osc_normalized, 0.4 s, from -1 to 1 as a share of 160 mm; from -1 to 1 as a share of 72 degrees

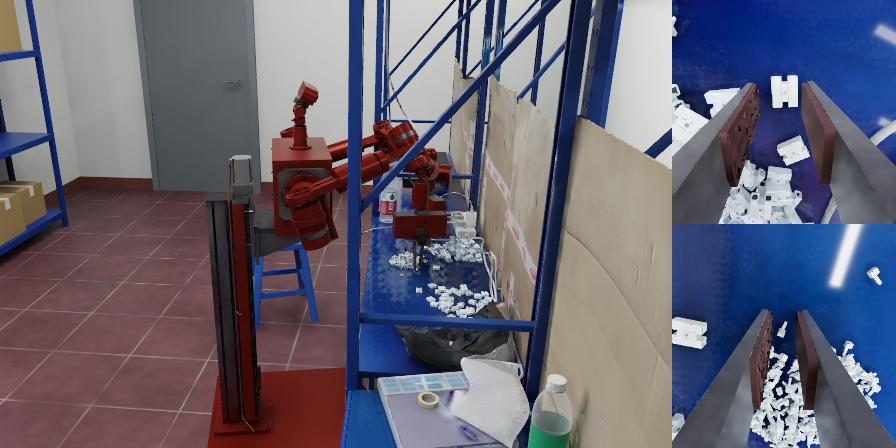R 414 -60 27, -1 0 -100, -100 0 1, 14. L 485 116 33, 0 -1 -100, -23 97 0, 24. Base. Camera -23 -1785 804, 10 93 -34, 99 -10 0

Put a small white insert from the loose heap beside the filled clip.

[0.008, -0.001, -0.033, -0.001, 0.000, -0.018, 0.71, -0.009, -0.004, -0.032, -0.002, -0.002, 0.002, 0.51, 0.000, 0.000, 0.000]
